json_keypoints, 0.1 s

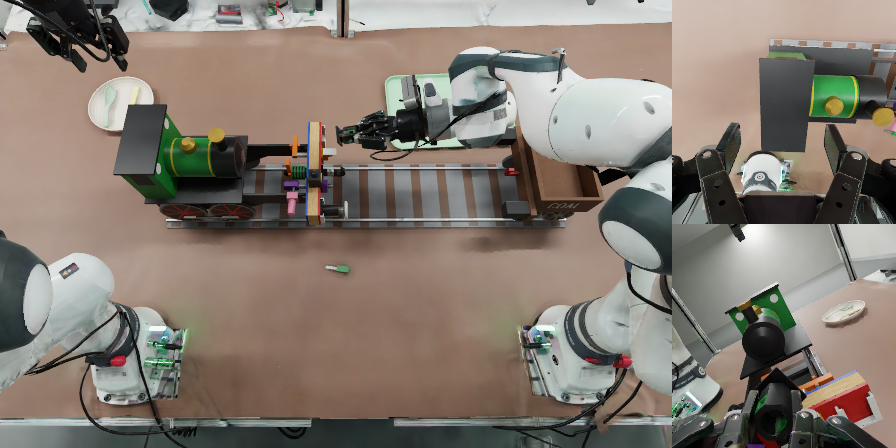R 424 -2 251, -2 97 -24, 90 -8 -42, 28. L 440 454 458, -1 0 -100, 3 -100 0, 70. Camera -92 21 1039, 35 1 -94, 0 -100 -1
{"right": {"points": [426.6, -118.2, 280.1, 402.2, 0.3, 261.4, 445.9, -3.8, 241.1]}, "left": {"points": [441.4, 453.7, 577.6, 441.5, 409.2, 457.5, 438.5, 498.9, 457.8]}}

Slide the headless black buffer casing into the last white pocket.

{"right": {"points": [479.4, -98.9, 227.5, 473.0, 21.3, 224.3, 488.8, 20.1, 211.7]}, "left": {"points": [441.2, 453.6, 577.7, 441.3, 408.9, 457.6, 438.3, 498.9, 457.9]}}
